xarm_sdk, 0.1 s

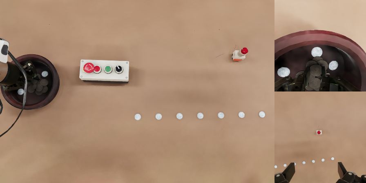R 528 -523 449, 4 -1 -100, -8 -100 1, 88. L 462 261 41, 7 -23 -97, 62 -76 22, 27. Camera 267 -113 892, 18 -2 -98, 2 -100 2
right.set_servo_cartesian([527.8, -523.0, 448.9, 179.5, -2.1, -4.5])
right.set_gripper_position(850)
left.set_servo_cartesian([461.6, 261.0, 40.8, 167.3, 5.0, 38.0])
left.set_gripper_position(258)

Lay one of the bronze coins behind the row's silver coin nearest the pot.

right.set_servo_cartesian([526.6, -518.8, 446.8, 184.1, -6.2, 0.0])
right.set_gripper_position(559)
left.set_servo_cartesian([460.4, 263.1, 47.5, 167.4, 4.8, 37.7])
left.set_gripper_position(0)
